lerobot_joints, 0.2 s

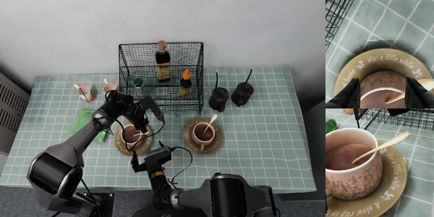R joints 87 118 -55 86 -59 -34, 203 90 80, 85 29 -43, 32 -95 -2, 100. L joints -26 98 -70 -9 56 38, 306 111 128, 11 -15 -98, -87 -49 -3, 37. Camera 0 -2 873, 43 3 -90, -2 -100 -5
{"right_j1.pos": 87.2, "right_j2.pos": 117.9, "right_j3.pos": -55.1, "right_j4.pos": 85.9, "right_j5.pos": -59.1, "right_j6.pos": -33.9, "right_grip.pos": 100, "left_j1.pos": -26.5, "left_j2.pos": 98.3, "left_j3.pos": -69.9, "left_j4.pos": -8.7, "left_j5.pos": 55.7, "left_j6.pos": 38.0, "left_grip.pos": 37}

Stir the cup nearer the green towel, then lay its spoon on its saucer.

{"right_j1.pos": 88.6, "right_j2.pos": 121.2, "right_j3.pos": -60.2, "right_j4.pos": 88.3, "right_j5.pos": -60.3, "right_j6.pos": -36.7, "right_grip.pos": 100, "left_j1.pos": -26.8, "left_j2.pos": 98.6, "left_j3.pos": -70.4, "left_j4.pos": -8.8, "left_j5.pos": 56.4, "left_j6.pos": 38.2, "left_grip.pos": 36}
